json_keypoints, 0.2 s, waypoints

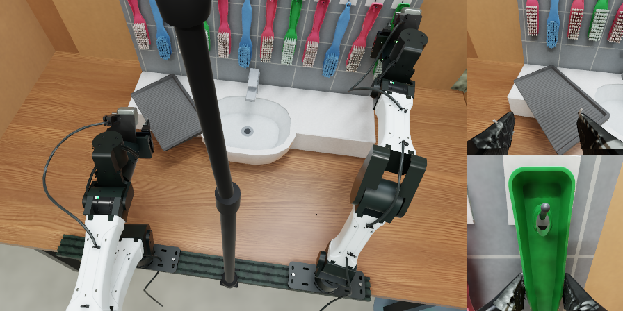R 575 -349 387, 99 -12 -5, -11 -99 6, 26. L 258 277 286, 96 11 -25, 11 -99 0, 56. Camera -210 -34 981, 51 7 -86, 13 -99 0
{"right": {"points": [456.2, -335.1, 392.3, 577.8, -326.3, 385.4, 572.7, -371.7, 388.2]}, "left": {"points": [142.7, 264.5, 316.4, 262.2, 239.4, 285.9, 253.9, 314.9, 285.8]}}

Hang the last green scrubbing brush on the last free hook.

{"right": {"points": [455.9, -335.2, 393.6, 578.4, -316.8, 386.3, 571.8, -379.4, 390.1]}, "left": {"points": [142.6, 264.5, 316.2, 262.2, 239.3, 285.8, 253.9, 315.0, 285.8]}}
